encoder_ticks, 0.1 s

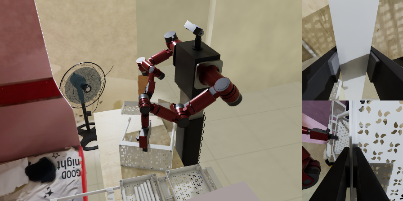R joints 158 -89 1 100 26 -49 -56, 382 57 231, 42 75 -51, 3 -58 -82, 3. L joints -140 -100 99 -71 -1 122 15, 510 394 178, 0 0 -100, -48 -88 0, 32. Camera 868 1474 1286, -28 -78 -56, -94 34 0
3851,1039,2055,3185,2342,1487,1413,3,457,909,3180,1236,2038,3435,2216,32

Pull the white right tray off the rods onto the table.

3867,1034,2080,3183,2409,1460,1358,0,457,909,3180,1236,2038,3435,2216,0
